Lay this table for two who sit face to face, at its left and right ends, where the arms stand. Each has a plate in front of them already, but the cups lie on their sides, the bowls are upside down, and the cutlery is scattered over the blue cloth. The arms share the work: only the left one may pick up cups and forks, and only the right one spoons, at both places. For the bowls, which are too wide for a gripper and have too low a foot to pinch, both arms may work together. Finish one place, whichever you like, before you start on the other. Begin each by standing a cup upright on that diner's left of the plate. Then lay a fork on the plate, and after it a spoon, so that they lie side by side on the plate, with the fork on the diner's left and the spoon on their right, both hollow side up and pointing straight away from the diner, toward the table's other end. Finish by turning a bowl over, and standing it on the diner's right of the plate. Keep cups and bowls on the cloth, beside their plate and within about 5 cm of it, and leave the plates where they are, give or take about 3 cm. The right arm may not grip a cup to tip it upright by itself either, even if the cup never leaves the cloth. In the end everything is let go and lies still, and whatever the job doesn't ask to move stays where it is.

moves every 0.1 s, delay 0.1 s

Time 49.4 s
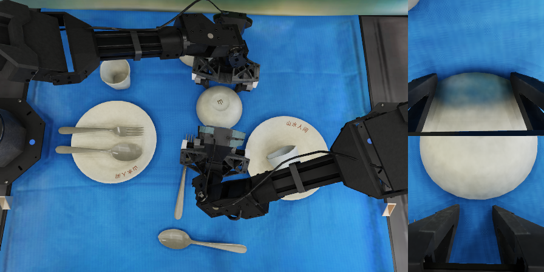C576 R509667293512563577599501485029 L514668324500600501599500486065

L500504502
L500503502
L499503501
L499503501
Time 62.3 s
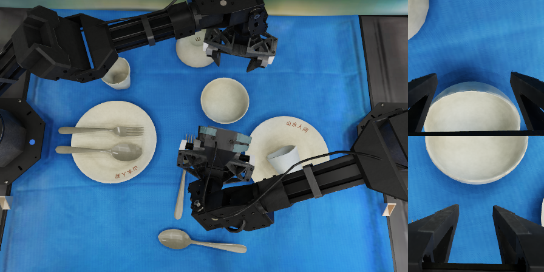C576 R510653289517563576598500478030 L520654333500600501598501479066

L499496504
L498497505
L499496505
L499497504
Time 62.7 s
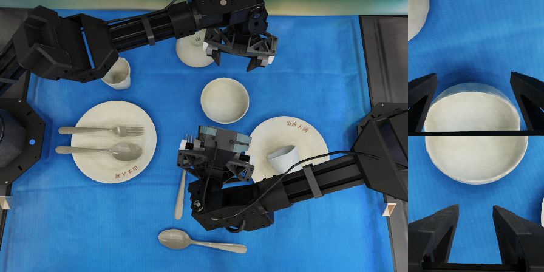C576 R510653289517563576598500478030 L520654333499600501598501479066

L499497503
L500497502
L500498500
L500497500
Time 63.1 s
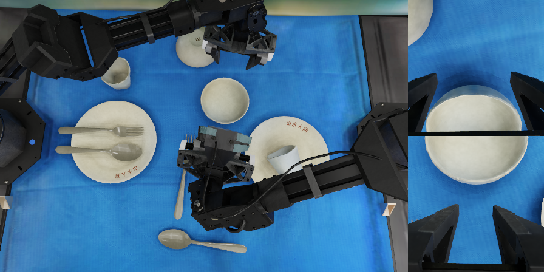C576 R510653289517563576598500478030 L520653334500600501598501480066

L501497499
L500497500
L501497500
L501498500
L501497500
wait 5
R506498503495501504500 L488491500
R512497509490502508500 L475483503500498500500
R511497509490503508500 L475482504
R511499512490504507500 L471484506500496500500
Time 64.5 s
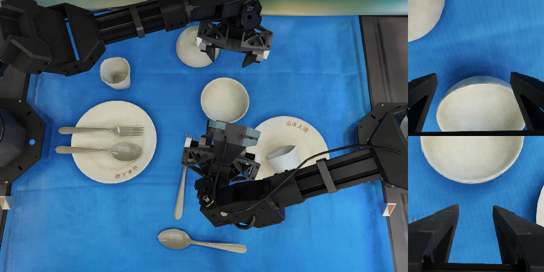C576 R512652289513569572597505478030 L516649334500600501598500480066

R511500511489503507500 L466485505499496501500
R511499511489503508500 L464483505499496501500
R512499511487504510506 L463481505499496501500
R514500511484504511506 L463483505499496501500
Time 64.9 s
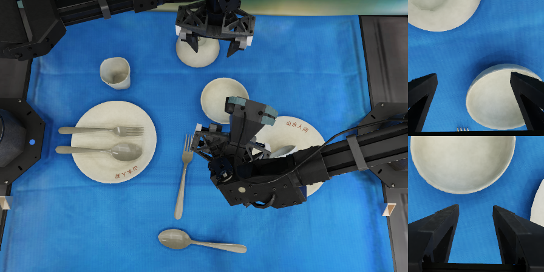C576 R515651292507578562596512474031 L506641336501600501599499484066

R515500512483505512505 L475491502
R515500512483505513500 L486500500
R515500512483505513500 L493507498
R514500511483504512500 L496509498
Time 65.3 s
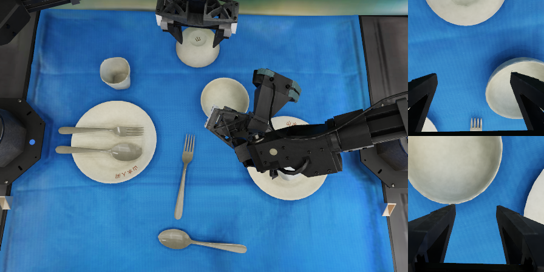C576 R520649295496589545591522465037 L499636338502600501599498487066

R514501512483503511500 L497508497
R513501511485503510500 L497507497
R510503509489503508500 L498506498
R509504506491503505500 L499505499
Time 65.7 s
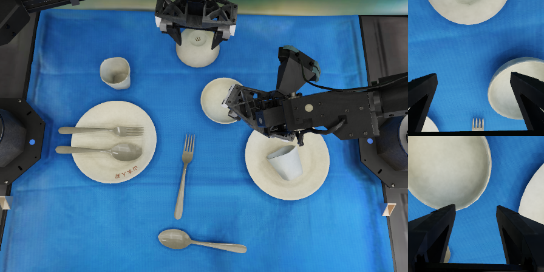C576 R525647300482595527585528457037 L498637337501600501599499487066

R508504505493501504500 L499503499
R507504506494501503500 L500503499
R506504506494501503500 L500502499
R507504506494502503500 L500502499
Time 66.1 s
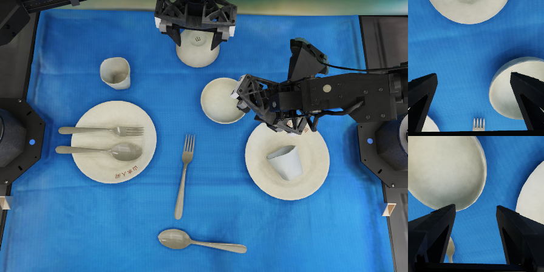C576 R527646301477595520583530454037 L498637337501600500599499487066

R507505506494502503500 L500502499
R505505504495501501500
R502506503
R501506502
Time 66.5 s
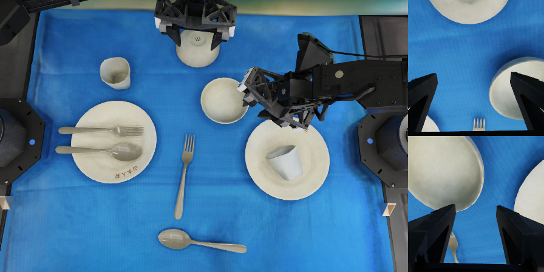C576 R529645302474595516582531451037 L498637337501600500599500487066

R501507502
R500507502
R500507502
R501506501
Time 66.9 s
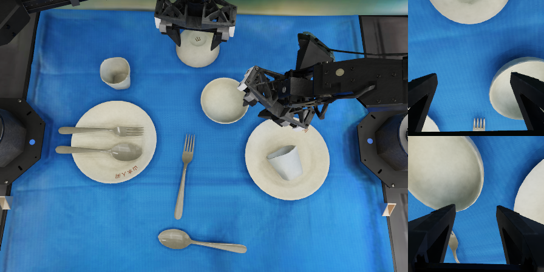C576 R529646302474595515582530451037 L498637337500600500599500487066

R501505500
R500504500
R500502501
hold
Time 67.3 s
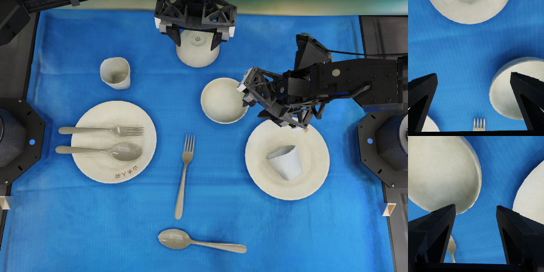C576 R529647303475596515582529451037 L498637337501600500599500487066

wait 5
R498506501
R497513501
R496518501
R496521502
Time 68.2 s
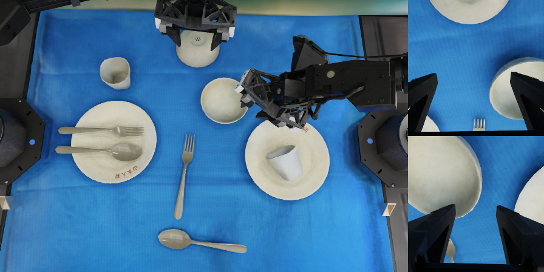C576 R528650303475596515582529452037 L498638337500600500599500487066

R496521503
R497521503
R497519503500501500492
R497517502501501501492
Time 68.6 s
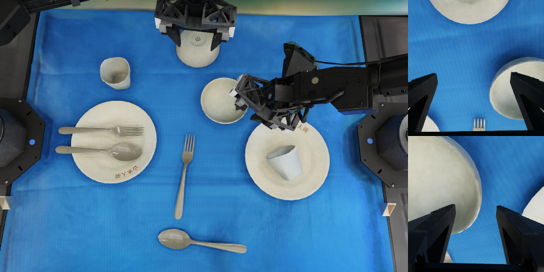C576 R526657304475596515582529452034 L498638337500600500599500487066

R498514502500501500493
R499511501
R500508501
R499505501
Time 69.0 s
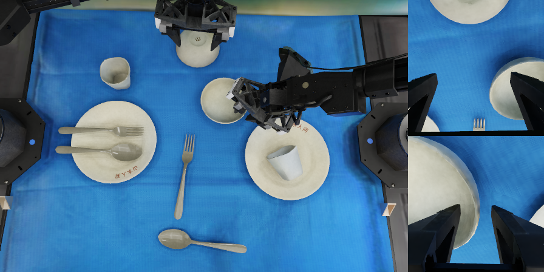C576 R525662304475596515582529451027 L498638337500600500599500487066

R500502501
hold
R499499501500501501472
R500499500500501501472
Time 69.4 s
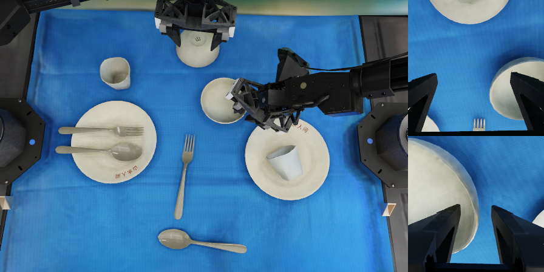C576 R525662305475596515582529451021 L498638337500600500599500487066

R500500499500501500486
R501500500500500500494
R500500499500500500494
R500500500500500500494
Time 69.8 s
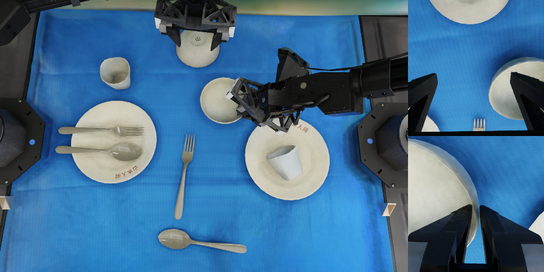C576 R525662305474595515582530451006 L498638337500600500599500487066

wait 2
R500496500
R500491499
R500483500
R499475500
R495466500
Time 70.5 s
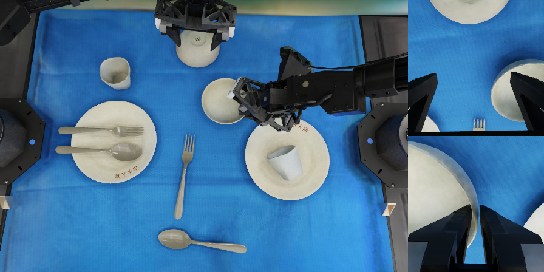C576 R527660305477596515582527450006 L498638337500600500599500487066

R493461501
R492469500501500503495
R492481501501500503495
R492489500
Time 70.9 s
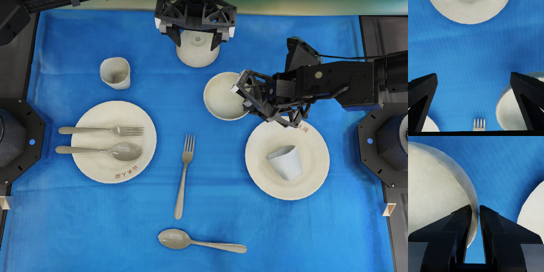C576 R527652305477596515582527450006 L498638337500600500599500487066

R491490500500499503495
R491490500500499503495
R491491501501499503495
R494493501
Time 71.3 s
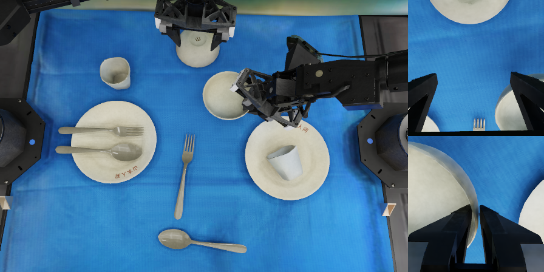C576 R526651305476596515582528450006 L498638337500600500599500487066

R496495500
R497497499
hold
hold
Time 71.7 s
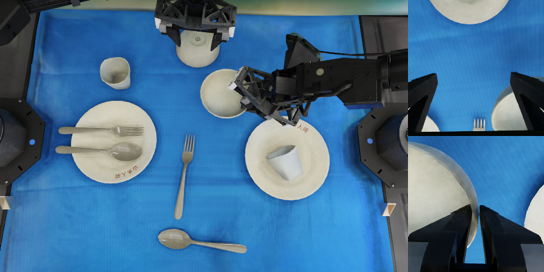C576 R525650305475596516582530451006 L498638337500600500599500487066

hold
R489501490500496500495
R478501480499492500495
R477503478499492500495
R476506475499490499495
R474506474500487499495
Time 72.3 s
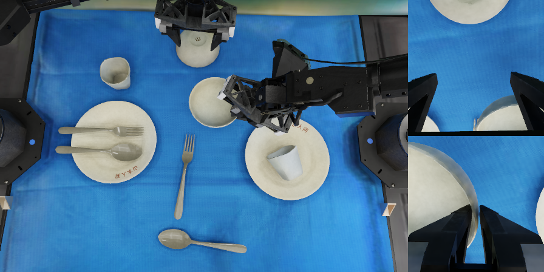C576 R517649298472595513586531459006 L498638337500600500599500487066

R473505474500486499495
R471505472500485499495
R470506472500484498495
R475505476500486499495
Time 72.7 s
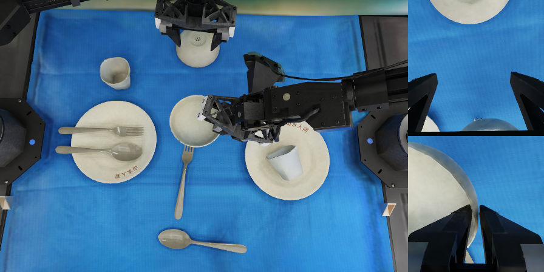C576 R507650289471595508592531476006 L498638337500600500599500487066

R475505476499486499495
R473505474499484499495
R478504480499487499495
R477504478500487499495
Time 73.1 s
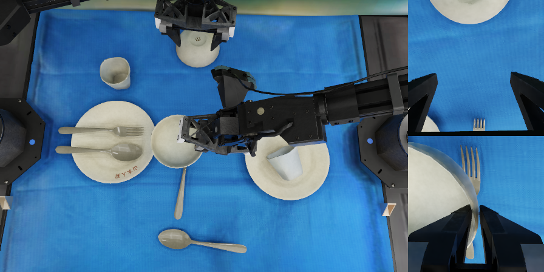C576 R498650281470595503595530493006 L498638337500600500599500487066

R473503475500485500495
R477503479500487500495
R477503477499486500495
R474504476499485499495
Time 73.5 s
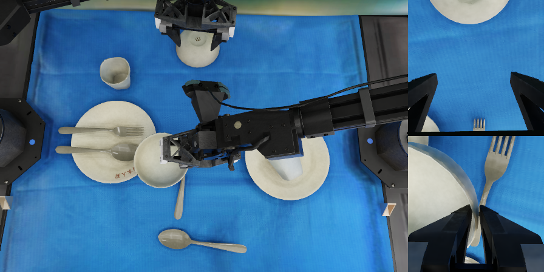C576 R491651274470595499595530507006 L498638337500600500599500487066

R476502479499487500495
R476502477500487500495
R472501474499486500495
R473501475499487500495
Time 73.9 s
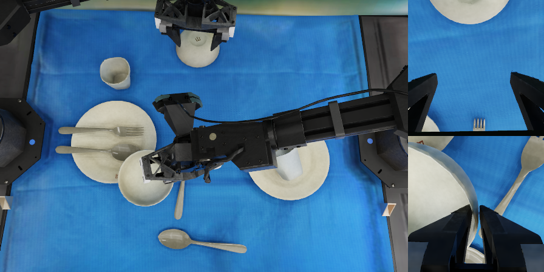C576 R481652265471596493592529526006 L498638337500600500599500487066

R473502474499487500495
R470501473500487501495
R474501475499488500495
R477503478499491500495
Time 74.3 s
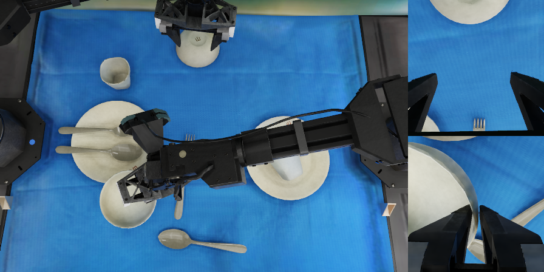C576 R472653258473596490588529538006 L498638337500600500599500487066

R480506481499493501495
R484505485499495501495
R488506491499497501495
R492507493
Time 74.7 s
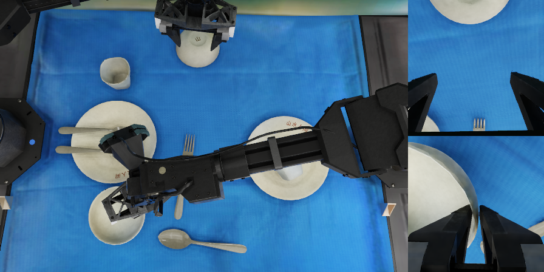C576 R466656251475596487584528546006 L498638337500600500599500487066

R494507496
R496502497
R496501498
R497502498
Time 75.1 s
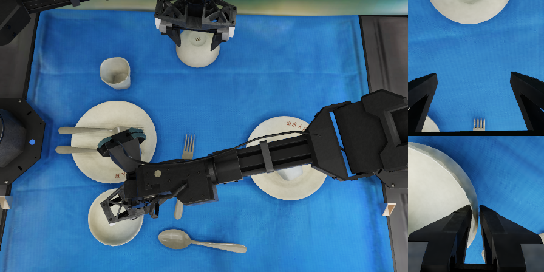C576 R465659251475596487584528546006 L498638337500600500599500487066

R497503498
R498505498
R499506498
R499502498
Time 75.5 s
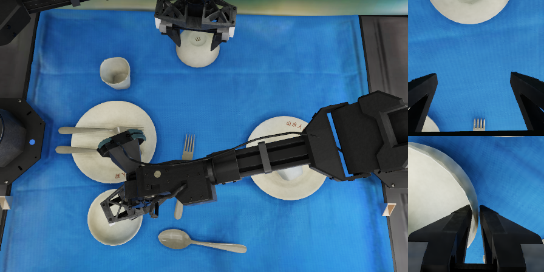C576 R464661251474596487584529545006 L498638337500600500599500487066

R501502498
hold
hold
hold
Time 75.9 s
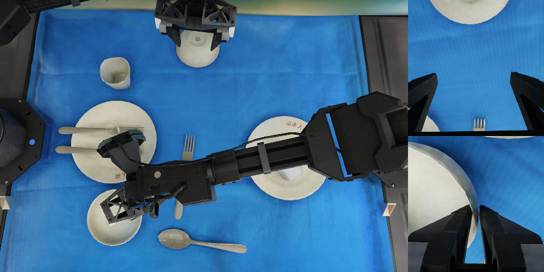C576 R464661251474596487584529546006 L498638337500600500599500487066

R501500498
hold
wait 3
R501500500500499500520 L509502488498498499500
R500501501500500500520 L519503476497496498500
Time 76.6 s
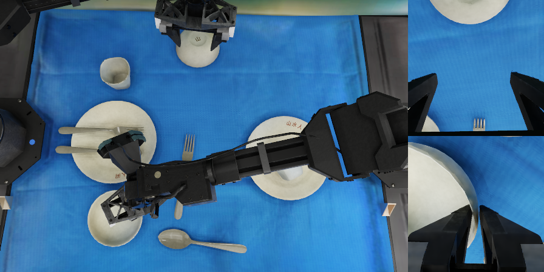C576 R464662250474596486584529546010 L498638337500600500599500488066

R500500500500500500515 L518501479498498498500
L521502474497498497500
R501499500 L524501472495495495500
L525503470494493495500
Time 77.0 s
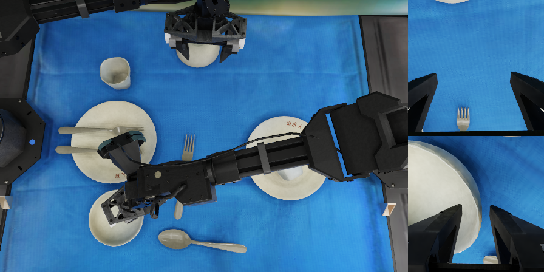C576 R464662250474596486584530546025 L504639328503600496600497493066

R501496501 L527502467494493495500
R501494500 L529503464493493494500
R502493500 L528502466493493494500
R501486502 L528501466493493493500
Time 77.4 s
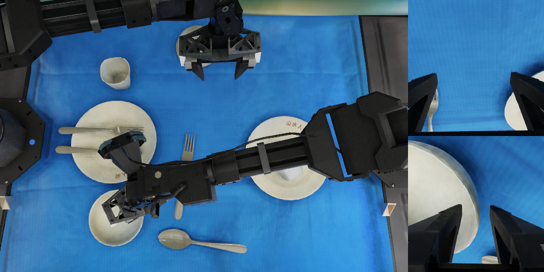C576 R465662250475596486584529546025 L511640318509599489600492502066

R502482503 L528501466493492493500
R502481502 L528501467493492493500
R508477500 L528501467492492493500
R513473497500499501500 L529501465492492493500
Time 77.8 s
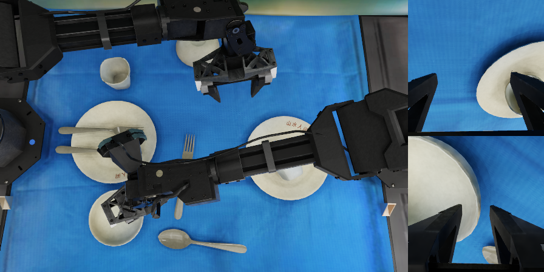C576 R466657250475596486584529546025 L521642306518597482598485515066

R515470494 L527501467493492493500
R520473485500496501500 L527500467493493494500
R524477478500495500500 L527501467493493494500
R528480473500494500500 L527501468493493494500
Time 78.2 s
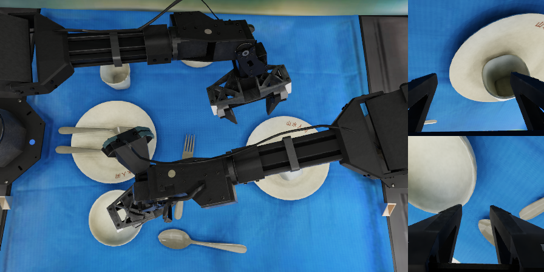C576 R473649247475596485582529549025 L529643295526594476595481526066

R520486480500495500500 L520499477495495495500
R521487480500494501500 L519498477496496495500
R524488480500494500500 L520499476496495495500
R527484475500492501500 L524499472495494495500
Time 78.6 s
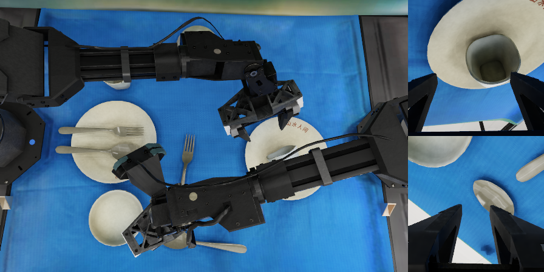C576 R480645240476596484579529554025 L535644288531591474592478532066

R520489479500494501500 L518498477496497496500
R521490479500493500500 L515498480497498497500
R524489478500492500500 L516497482497498497500
R527486475500491500500 L517498481497497496500
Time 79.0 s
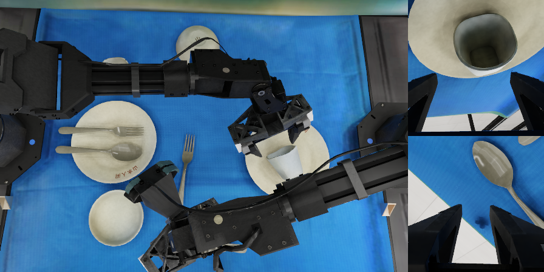C576 R488641232477596482574529561025 L540645280534589472590477537066

R521490481500493500500 L513496484498498497500
R522491479500493500507 L508496489
R524490479500492500507 L505495495
R528488476500491500500 L503495499
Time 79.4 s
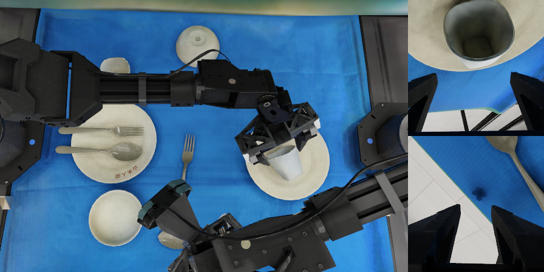C576 R497636223478595480568530568031 L543646276537588471589476539066

R521491480500493500500 L503496499
R523492479500493499500 L503495499
R524491479501492499500 L503495499
R528489475501491499500 L501498501
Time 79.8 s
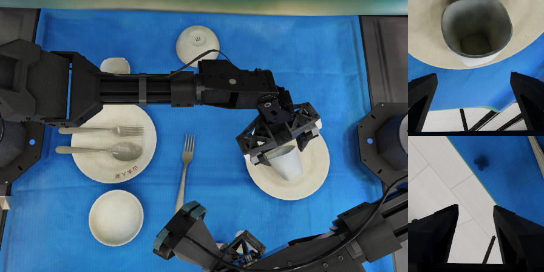C576 R505632216480595478561530573031 L544645276538588471588475540066

R522492480500493500500
R523493480500493500507
R524490480500493500507
R527488475501491500500
